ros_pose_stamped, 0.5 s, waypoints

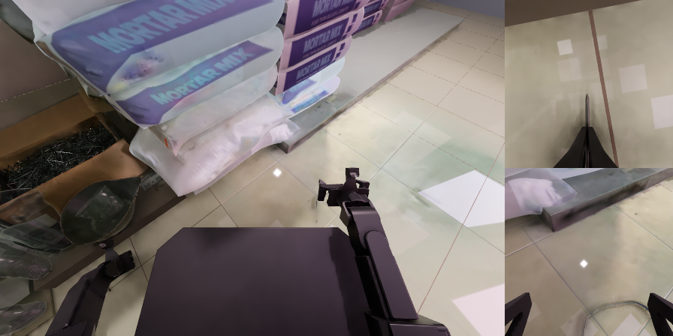R 453 -267 263, 85 -8 -52, -2 -99 13, 99. L 215 532 13, 27 15 -95, 49 -87 0, 2. Base. Camera 220 23 770, 50 0 -87, 0 -100 0
right_pose: {position: {x: 0.4535, y: -0.2674, z: 0.2627}, orientation: {x: 0.872, y: 0.025, z: 0.485, w: 0.062}}
right_gripper: {position: 0.0992}
left_pose: {position: {x: 0.2147, y: 0.5320, z: 0.0132}, orientation: {x: -0.955, y: -0.251, z: -0.153, w: 0.039}}
left_gripper: {position: 0.0022}
base: {forward: 0.0000, left: 0.0000, turn_left: 0.000}

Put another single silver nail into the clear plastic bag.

right_pose: {position: {x: 0.4535, y: -0.2674, z: 0.2630}, orientation: {x: 0.872, y: 0.024, z: 0.486, w: 0.062}}
left_pose: {position: {x: 0.1999, y: 0.5245, z: 0.0158}, orientation: {x: -0.956, y: -0.248, z: -0.151, w: 0.041}}
left_gripper: {position: 0.0000}
